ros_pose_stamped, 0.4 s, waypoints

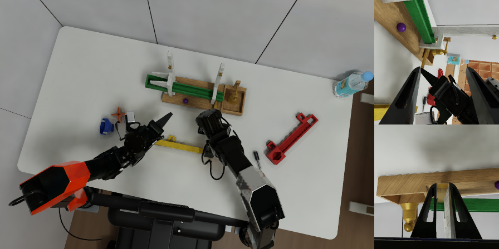R 369 -93 58, 51 10 -86, -4 99 10, 12. L 325 59 152, 84 -45 -31, 21 -25 95, 55. Camera 163 -35 1047, 17 3 -98, 21 -98 1
right_pose: {position: {x: 0.3690, y: -0.0931, z: 0.0576}, orientation: {x: -0.004, y: 0.963, z: 0.053, w: 0.263}}
right_gripper: {position: 0.0122}
left_pose: {position: {x: 0.3247, y: 0.0591, z: 0.1517}, orientation: {x: 0.717, y: 0.373, z: 0.333, w: 0.486}}
left_gripper: {position: 0.0554}

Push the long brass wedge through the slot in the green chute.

right_pose: {position: {x: 0.4000, y: -0.0917, z: 0.0572}, orientation: {x: -0.001, y: 0.962, z: 0.055, w: 0.267}}
right_gripper: {position: 0.0000}
left_pose: {position: {x: 0.3248, y: 0.0593, z: 0.1516}, orientation: {x: 0.718, y: 0.372, z: 0.333, w: 0.486}}
left_gripper: {position: 0.0561}
